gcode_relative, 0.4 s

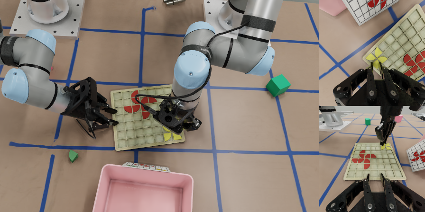R 456 -83 19, -11 70 -70, 99 16 0, 40. L 480 119 22, 0 0 -100, -57 -82 0, 23. Camera 866 10 817, -50 6 -87, 0 100 7

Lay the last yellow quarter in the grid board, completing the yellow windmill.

T1 G91 G1 X0.0 Y0.0 Z0.0 A0.0 B0.0 C0.0 S39.3
T2 G91 G1 X0.3 Y-0.3 Z0.4 A0.0 B-0.1 C-0.1 S38.1
